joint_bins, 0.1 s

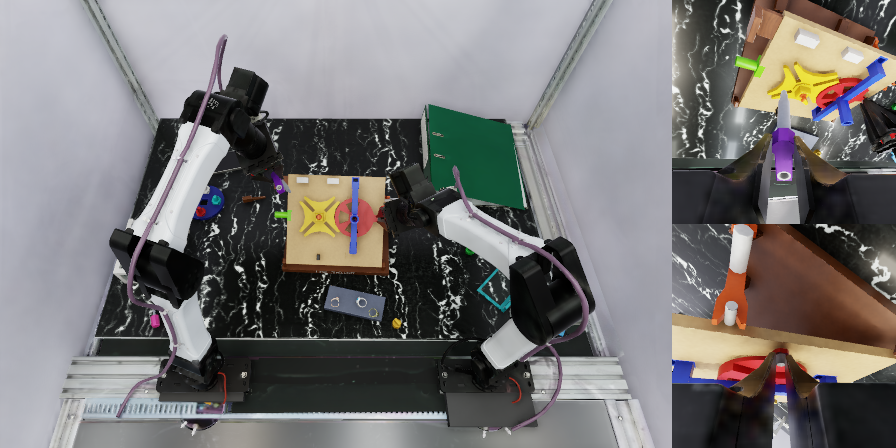R joints 29 91 62 -29 7 97, 342 -94 122, 52 14 -84, -79 -30 -53, 7. L joints -21 106 121 -81 1 -41, 355 146 279, 39 -17 -91, 29 -91 29, 18. Camera -178 10 968, 51 1 -86, 0 -100 -1

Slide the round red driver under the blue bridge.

128 129 128 128 129 128 0 125 128 128 128 125 127 0
